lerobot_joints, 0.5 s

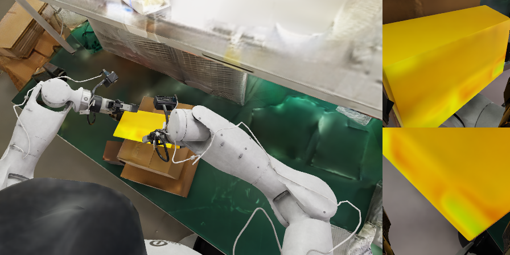R joints -21 -79 30 -88 -1 48 62, 427 131 286, 13 63 -76, 26 -76 -59, 120. L joints 10 -39 -22 -63 -30 -4 -77, 524 257 300, 12 -68 -72, -18 -73 66, 120. Camera 157 -185 1008, 39 27 -88, 12 -96 -24
{"right_j1.pos": -21.3, "right_j2.pos": -78.5, "right_j3.pos": 29.5, "right_j4.pos": -88.4, "right_j5.pos": -0.6, "right_j6.pos": 48.5, "right_j7.pos": 62.3, "right_grip.pos": 100, "left_j1.pos": 10.1, "left_j2.pos": -38.8, "left_j3.pos": -21.7, "left_j4.pos": -62.8, "left_j5.pos": -30.4, "left_j6.pos": -4.1, "left_j7.pos": -77.3, "left_grip.pos": 100}

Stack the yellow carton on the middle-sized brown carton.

{"right_j1.pos": -22.1, "right_j2.pos": -77.6, "right_j3.pos": 29.4, "right_j4.pos": -89.3, "right_j5.pos": -0.7, "right_j6.pos": 48.5, "right_j7.pos": 61.9, "right_grip.pos": 100, "left_j1.pos": 8.6, "left_j2.pos": -38.7, "left_j3.pos": -18.7, "left_j4.pos": -61.1, "left_j5.pos": -31.7, "left_j6.pos": -5.8, "left_j7.pos": -76.6, "left_grip.pos": 100}
